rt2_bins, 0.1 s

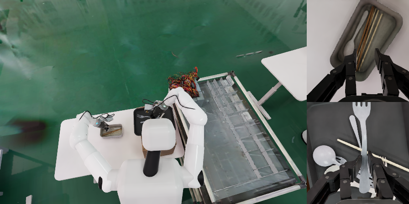R 495 -9 372, 8 40 -91, 99 -11 4, 11. L 505 392 165, 23 -15 -96, -83 -55 -11, 30. Camera -107 -27 1581, 52 0 -85, -3 -100 -2

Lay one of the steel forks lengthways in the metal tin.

0 128 130 130 135 133 121 255 128 122 138 121 130 135 175
